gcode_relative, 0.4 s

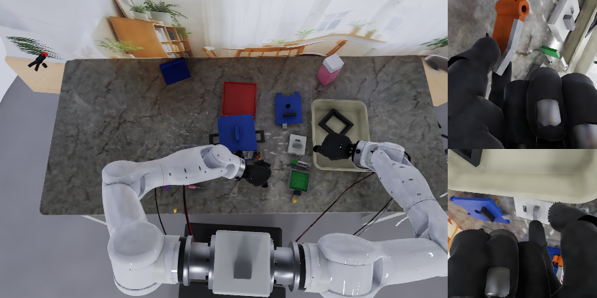R 412 -315 104, -5 20 -98, -69 -71 -11, 15, tips -5 -132 208, 1 -147 195, -25 -123 111, 3 -113 108, 6 -116 93. L 345 -81 41, 29 -3 -96, -28 -96 -5, 5, tips 27 148 190, 31 155 178, -4 137 98, 19 125 96, 23 129 78. Camera -14 32 1277, 34 2 -94, 4 -100 0

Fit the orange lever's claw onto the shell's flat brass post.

T1 G91 G1 X0.0 Y0.0 Z0.0 A0.0 B0.0 C0.0 S17.6
T2 G91 G1 X0.9 Y-8.7 Z-0.2 A0.0 B0.3 C7.3 S0.0
